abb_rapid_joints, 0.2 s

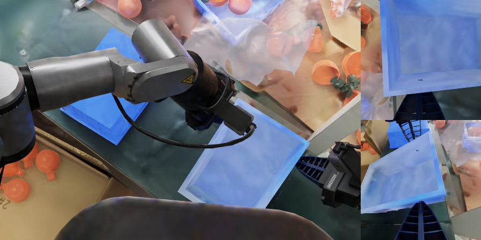R joints 10 -45 -3 -94 80 -62 8, 302 -251 118, 38 72 -59, 85 -52 -7, 0. L joints -76 25 -79 -67 -87 -51 -18, 387 -93 122, -5 -45 -89, -84 50 -21, 0. Camera 119 -17 932, 30 3 -95, 8 -100 0
T_ROB_R: MoveAbsJ [9.9,-44.7,-3.1,-94.3,79.8,-62.2,8.4], vmax, fine, tool0;
T_ROB_R: g_MoveTo 0.0;
T_ROB_L: MoveAbsJ [-75.7,25.1,-78.6,-67.5,-87.1,-51.1,-18.4], vmax, fine, tool0;
T_ROB_L: g_MoveTo 0.0;

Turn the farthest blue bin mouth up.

T_ROB_R: MoveAbsJ [8.8,-39.6,-1.2,-88.3,81.2,-59.6,-0.7], vmax, fine, tool0;
T_ROB_L: MoveAbsJ [-69.6,26.4,-82.2,-72.3,-96.1,-38.8,-20.7], vmax, fine, tool0;
